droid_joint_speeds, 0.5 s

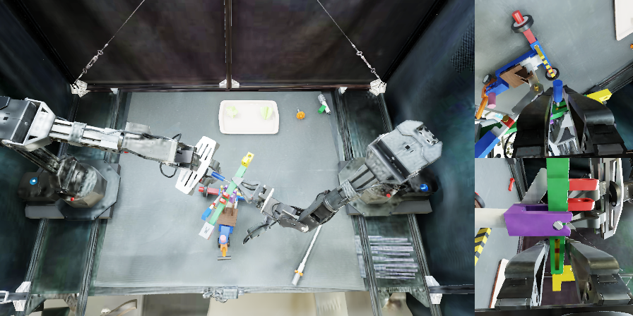R joints 28 15 41 -116 75 57, -31 -18 186, 51 86 1, -5 2 100, 18. L joints -6 0 15 13 54 -160, -15 36 189, 13 -38 -91, 82 -48 32, 12. Camera -319 -5 974, 41 -2 -91, -2 -100 2

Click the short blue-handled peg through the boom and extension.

[0.00, 0.00, 0.00, 0.00, 0.00, 0.00, 1.00, 0.00, 0.02, -0.03, 0.00, 0.01, 0.00, 1.00]
